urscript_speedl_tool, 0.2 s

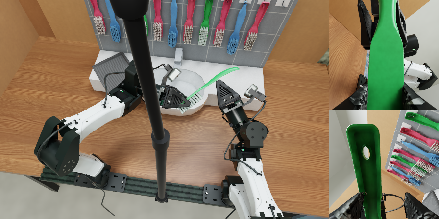R 170 613 457, -45 -38 81, 21 83 51, 43. L 69 654 416, 94 5 -33, -18 -77 -62, 34. Camera 981, 0 86 51, 100 0 0

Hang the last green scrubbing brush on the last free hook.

speedl(in_tool([0.000, 0.000, 0.000, -0.03, -0.01, -0.01]), a=5) # right
rq_move(141) # right
speedl(in_tool([-0.001, -0.002, 0.002, 0.00, 0.00, 0.00]), a=5) # left
rq_move(176) # left
